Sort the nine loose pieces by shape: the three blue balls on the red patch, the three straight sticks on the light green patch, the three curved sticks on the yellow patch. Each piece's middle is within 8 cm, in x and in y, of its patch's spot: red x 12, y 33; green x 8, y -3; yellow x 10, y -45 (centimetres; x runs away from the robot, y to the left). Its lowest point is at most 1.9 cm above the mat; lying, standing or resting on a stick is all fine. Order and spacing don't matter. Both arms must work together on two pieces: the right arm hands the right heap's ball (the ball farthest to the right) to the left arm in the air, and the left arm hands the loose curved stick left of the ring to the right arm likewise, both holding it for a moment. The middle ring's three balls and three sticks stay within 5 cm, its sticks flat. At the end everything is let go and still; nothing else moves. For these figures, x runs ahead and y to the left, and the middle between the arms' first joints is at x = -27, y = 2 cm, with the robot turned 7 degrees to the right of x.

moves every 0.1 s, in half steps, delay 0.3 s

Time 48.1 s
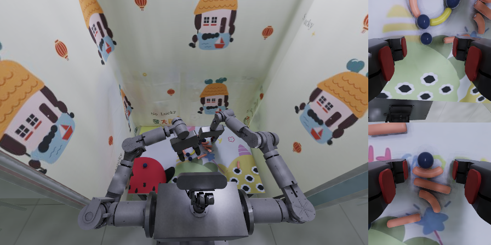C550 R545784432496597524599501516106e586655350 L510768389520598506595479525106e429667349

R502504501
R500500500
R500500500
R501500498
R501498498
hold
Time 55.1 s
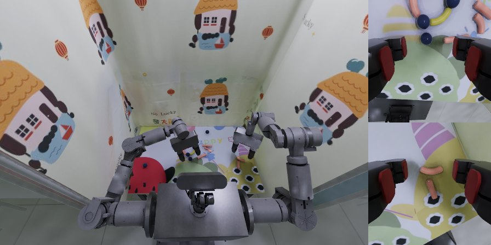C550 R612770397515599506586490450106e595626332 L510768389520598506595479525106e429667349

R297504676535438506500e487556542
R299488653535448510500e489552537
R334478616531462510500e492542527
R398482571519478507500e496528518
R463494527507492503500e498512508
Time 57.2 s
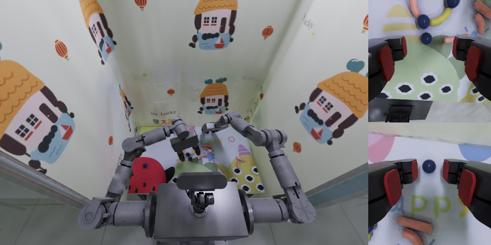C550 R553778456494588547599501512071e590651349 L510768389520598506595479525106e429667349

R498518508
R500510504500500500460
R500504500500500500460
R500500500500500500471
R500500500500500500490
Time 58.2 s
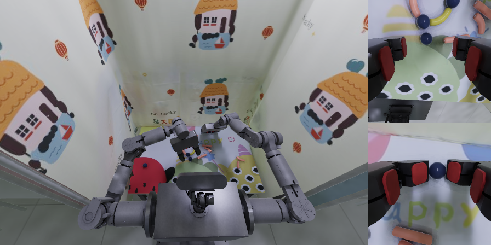C550 R553783459494588547599501512007e589656351 L510768389520598506595479525106e429667349

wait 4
R500492500
R500484500
R500466500
R500452500
R499446502
R499446502
R500468500
R500490500
hold
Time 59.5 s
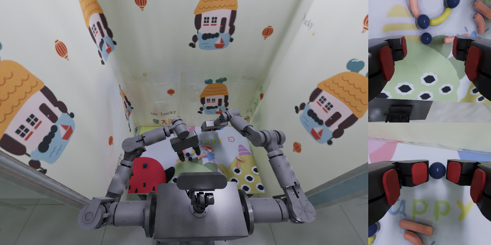C550 R552774459494588547599500513007e589652349 L510768389520598506595479525106e429667349

hold
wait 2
L503494504501502498500e497500501
L507480514503504495500e493502501
L509462527504508491500e489504504
L510446540506512487500e485508504
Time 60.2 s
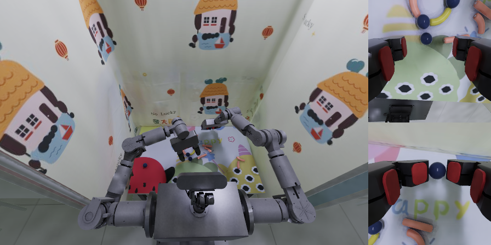C550 R552770460494588548599500513007e590650349 L510768389520598506595479524106e429667349

L507434550507514486500e481510507
L497428558508514484500e477512507
L482428560509516482500e470516508
L470434559507516481500e466520511
L456446556505514480500e467522509
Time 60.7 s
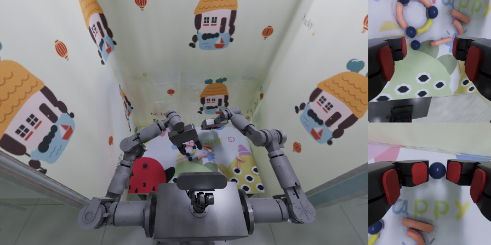C550 R552770460494588548599500513007e590650349 L513755397531595508594468513106e426669350

L446460548502514481500e467524509
L441476536501516483500e472524507
L440492520499516484500e472526507
L441506507496516485500e473528505
L444516496496514485500e473528505
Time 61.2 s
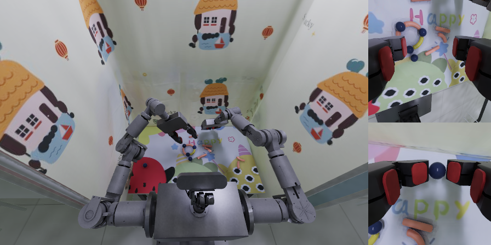C550 R552770460494588548599500513007e590650349 L503740411548587507587452498106e417674352

L454522485495514487500e474530503
L464524478494514488500e483522503
L473522478496512489500e488516501
L483516481495510491500e488514501
L489512486496506494500e497504501
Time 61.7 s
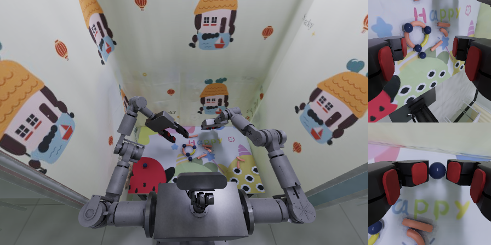C550 R552770460494588548599500513007e590650349 L489742412560580497579440488106e411680354

L495504496e496504500
hold
hold
hold
hold
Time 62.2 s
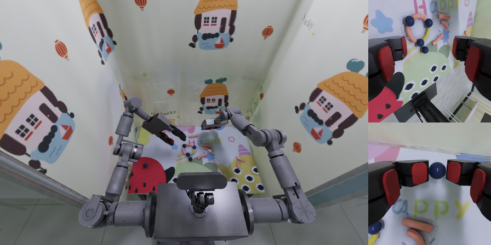C550 R552770460494588548599500513007e590650349 L486745409564576492575435485106e409683354

R497502496499502502497e500502500
R485506484494510508497e500500500
R469510468489520519497e501498498
R455514450484530528497e502492496
R441514437479538534497e500490496
R430510429474546541497e500490496
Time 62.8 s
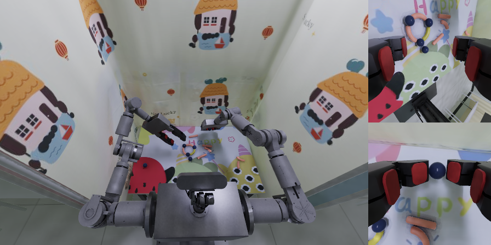C550 R550771457492589545600505508007e590650348 L486745409564576492575435485106e409683354

R420504422468554544497e500490496
R412498419463558545497e500490496
R409488417461560546497e503488495
R405478420458564546497e503484493
R406468427454564545497e502486492
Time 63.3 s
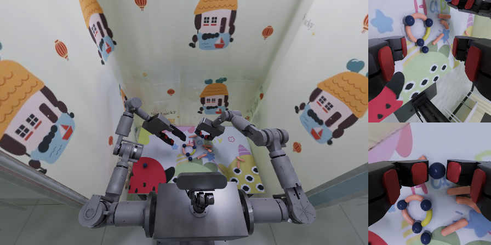C550 R532774439475592530586535464007e590647347 L486745409564576492575435485106e409683354

R410460437453562542497e501488494
R417454445452560539497e502486492
R424450455454556536497e502486492
R434448466459550531497e503486493
R445452476465542528497e503488495
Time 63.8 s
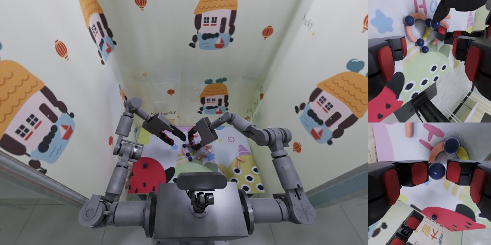C550 R509767420451586514534534412007e590644346 L486745409564576492575435485106e409683354

R457458484469534523497e500492496
R469468490477524516497e499496497
R482482496487514509497e501496498
R492494498496506505497e501498498
hold
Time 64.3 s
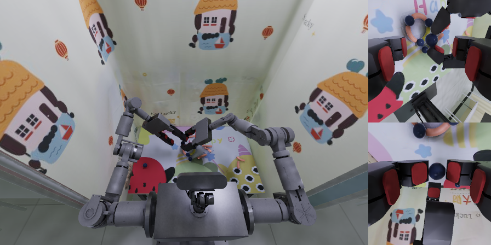C550 R494755412435576509491505400007e591641344 L486745409564576492575435485106e409683354

hold
hold
hold
hold
R493492501
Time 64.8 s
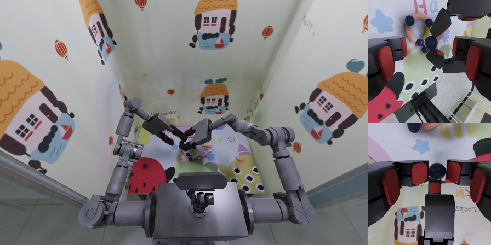C550 R493754411433574509487500401007e590641344 L486745409564576492575435485106e409683354

R486484502
R485484504
R488488503 L500500500500500500488
R486488502 L500500500500500500488
R487488500 L500500500500500500512
R488490501
R490492502
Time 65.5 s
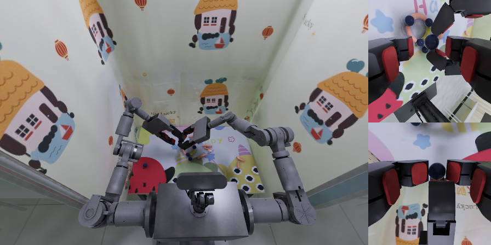C550 R490750413433574510486500401007e589641343 L486745409564576491575435485088e409683354

R495494502 L500500500500500500508
R496494500e509502504 L500500500500500500482
R494492499e508502506
R492492498
R495494502
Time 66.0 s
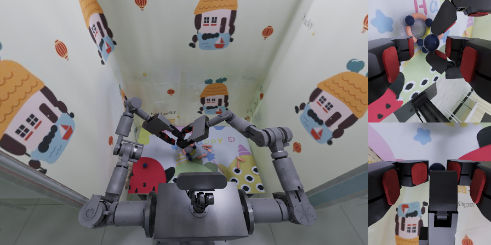C550 R488748413433574509487501401007e588641343 L486745409564576492575435485079e409683354

R495494502 L500498500500500500510
R496494500
R496498498 L500500500500500500513
R496498500 L500500500500500500479
R497496501 L500500500500500500488
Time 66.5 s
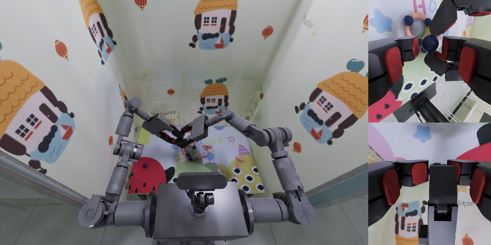C550 R486746413433574509486500401007e588641343 L486745409565576491574435485071e409683354

R497494501 L500498500500500500524
L500500500500500500460
Re510502507 L500500500500500500460
R498498499e512504508 L500500500500500500470
R496496500 L500500500500500500491
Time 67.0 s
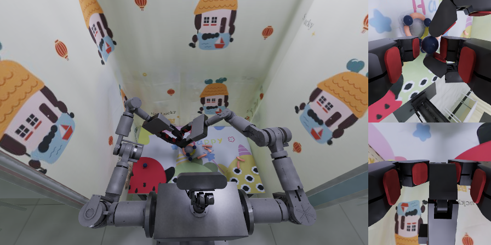C550 R485745413433574509486500401008e588641343 L486745408565576491574435485046e409683354

hold
R500500500
R497498501
R497498501
R498498499
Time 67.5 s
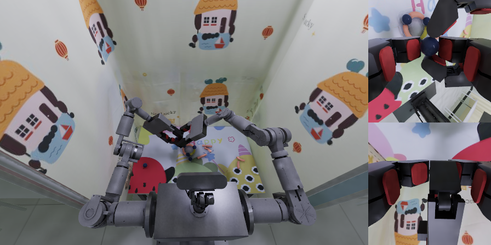C550 R484743413432573509487500401007e589641344 L487745408565576491574435485012e410683354

hold
R500500500
R499498502
hold
Re508502506
Re508502506
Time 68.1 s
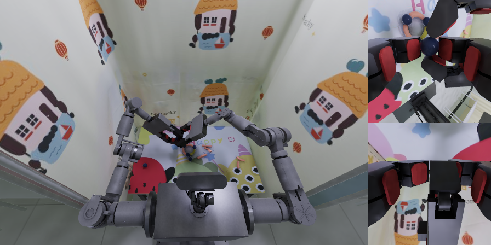C550 R484743413433573509487500401007e588642344 L487745408565576491574435485011e410683354

hold
hold
R498498499500500500540
R500500500500500500540
R502500501500500500540
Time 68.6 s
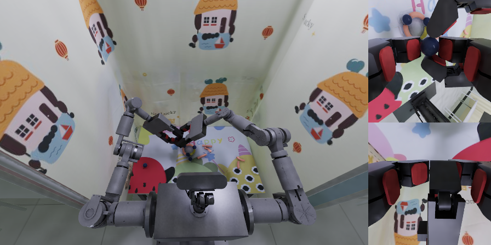C550 R483743413433574509487500401006e589642344 L487745408565576491574435485011e410683354

R500498500500500500540
R508490502500500500540
R512480497500500500525
R533454496500500500512
R551430495
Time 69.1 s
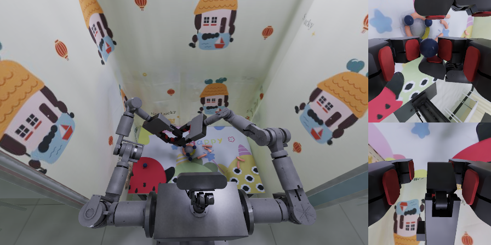C550 R484743413433574509487500401088e590641344 L486745408564576491575435485007e409683354

R560418495
R563414494
R554426493
R546438495
R524466496
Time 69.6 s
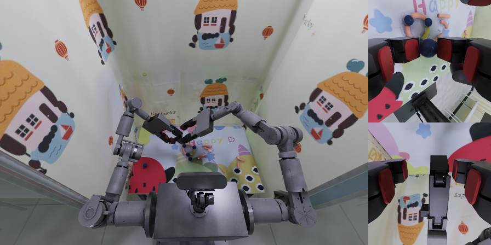C550 R495728412433574509487500401106e596633340 L486745408564576491575435485007e409683354

R508490497
hold
hold
hold
L495506496500500504497e500502500
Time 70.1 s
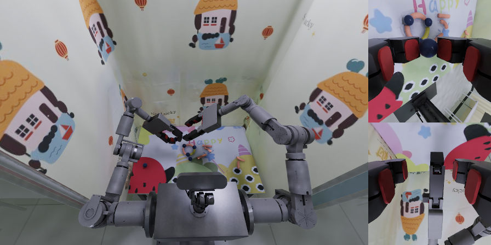C550 R502718411433574509487500401106e601627336 L486745408564576491575435485006e410683354

L484520483498504510497e503502499
L472536467497508516497e505502498
L453556449495512524497e501510498
L441568432493516530497e505512498
L425576420490518535497e510512498
L412578410486520540497e512512497
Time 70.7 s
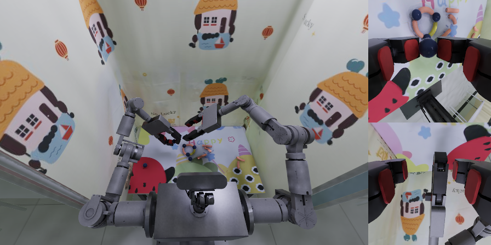C550 R502718411433574509487501401106e601627336 L481750404557582488580442483006e410683354

L403574401484522543497e517510497
L398566398482522542497e515514496
L396556397480522542497e515516496
L395542404480522542497e517514497
L403530414482520538497e515514496
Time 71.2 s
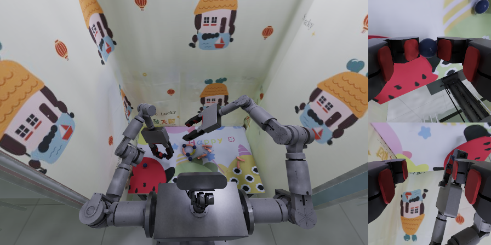C550 R502718411433574509487501401106e601627336 L460770382522593471591470472006e413686353

L418518430484516530497e512514497
L436510448487512523497e508512497
L462504469491506514497e505506498
L486502487497502505497e503502499
hold
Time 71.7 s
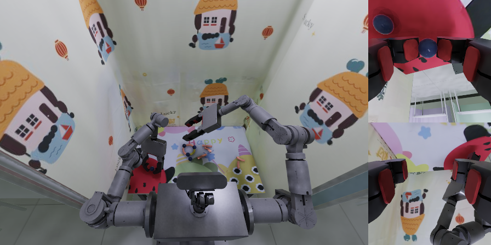C550 R502718411433574509487501401106e601627336 L436779360486589456591494459006e416690352

hold
hold
hold
L500512500
L500524500
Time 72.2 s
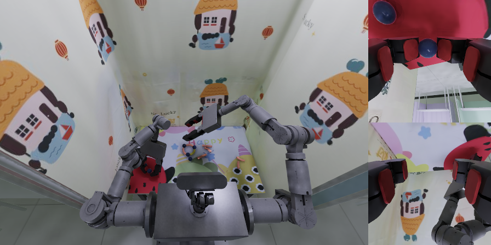C550 R502718411433574509487501401106e601627336 L432779357481587454590498457006e417691352

L500518500
L500510500
L500510500
L499506502500500500540
L500502500500500500540
L500500500500500500540
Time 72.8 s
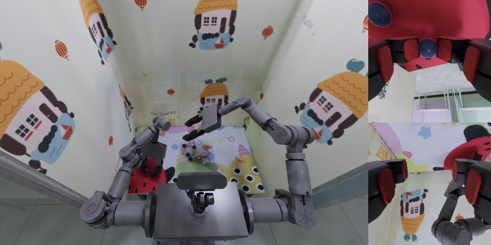C550 R502718411433574509487501401106e601627336 L433782356481587454590497457006e417692352

L502500501500500500517e499486502
L502492501500500500511e499482502
L502482501500500500505
L500464500500500500540
L500448500500500500540
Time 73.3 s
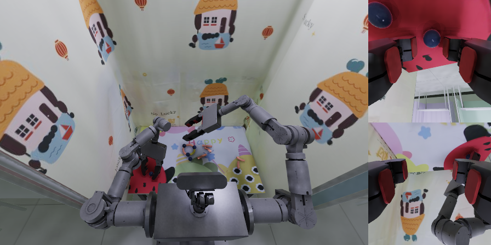C550 R502718411433574509487501401106e601627336 L432783357481586454590498457067e417691352

L499442502500500500514
L499444502500500500505
L500468500500500500509
L500490500
hold
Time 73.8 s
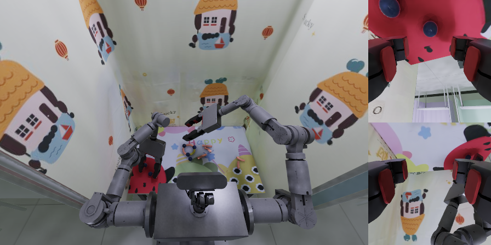C550 R502718411433574509487501401106e601627336 L432772357481587454591498458104e416686352

hold
R501506498502498496500e497502501
R509524495506490492500e494504504
R520548492514480485500e490510506
R529570490520470476500e487512509
R543586489524460472500e485518513
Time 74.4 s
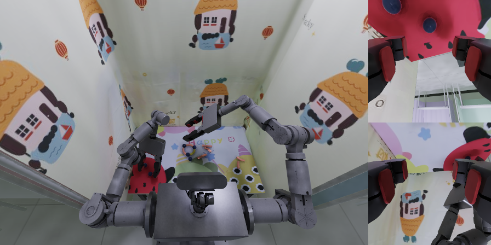C550 R503719411434575509488502401106e601627337 L432769357481587454591497458106e417684352

R554596488527452466500e482520514
R563598492529446463500e480522515
R569598500530442461500e480526515
R575594509530438461500e480526515
R579586515528434460500e477528516
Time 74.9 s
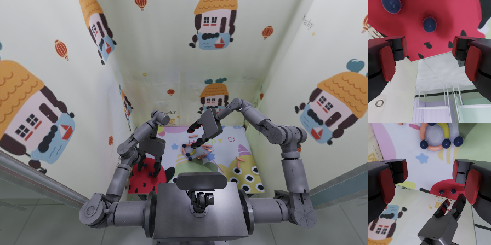C550 R514740408452587506525520405106e597631339 L432769357481586453591497458106e417684352

R580574523525434461500e478528514
R575562529522436462500e479528512
R569552533520440463500e480526510
R562540534518444467500e482522509
R553530534514452471500e486518507
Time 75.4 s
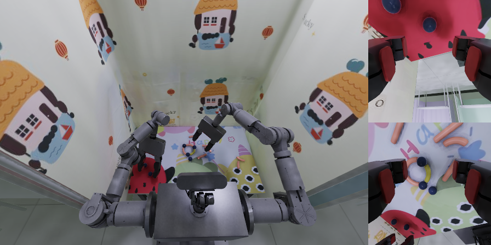C550 R533762412481598511579522442106e592638343 L432769357481586453591497458106e417684352

R541520530511462477500e487518505
R529514523506472483500e491512505
R517508515502482490500e495508502
R505504503502494496500e497502501
R500502500
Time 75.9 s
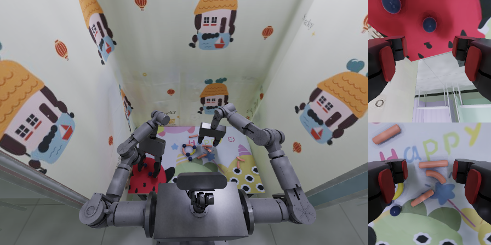C550 R547770421500598520599503483106e588643345 L432769357481586453591497458106e417684352

hold
hold
hold
R501526507e500518509
R502576519e498552523
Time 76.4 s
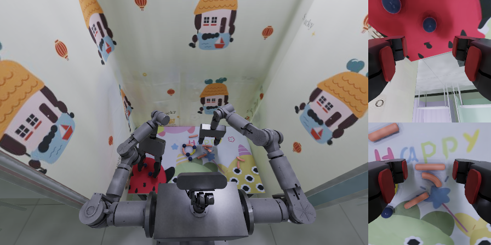C550 R548771421502598521599501489106e587645346 L432769357481586453591497458106e417684352

R501592516e497560525
R502552505e498532513
R501514498
hold
hold
hold
